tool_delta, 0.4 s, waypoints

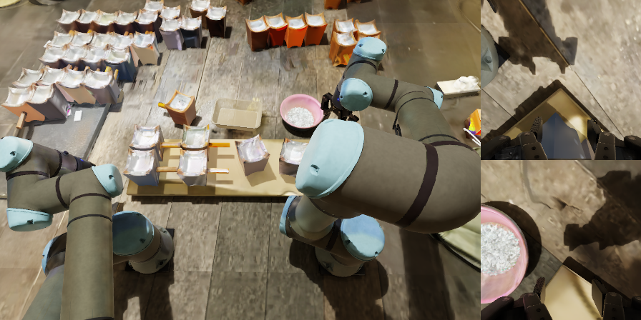R 308 796 585, -5 100 -4, 57 0 -82, 56. L -416 783 367, 23 94 24, -73 0 69, 55. Camera 937, -1 87 49, 100 1 0

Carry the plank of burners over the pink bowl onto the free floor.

R497496575499504483499 L521497590502501505501
